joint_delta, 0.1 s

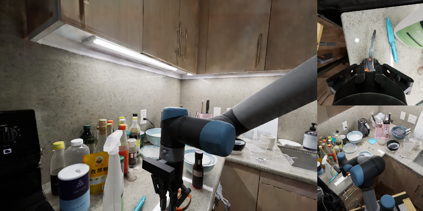R joints -165 -73 113 -129 -86 -99, 463 279 60, -3 6 -100, 91 41 0, 22. Camera 161 476 405, 88 -46 -10, -46 -89 3

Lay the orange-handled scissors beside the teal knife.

R506506498498500461478
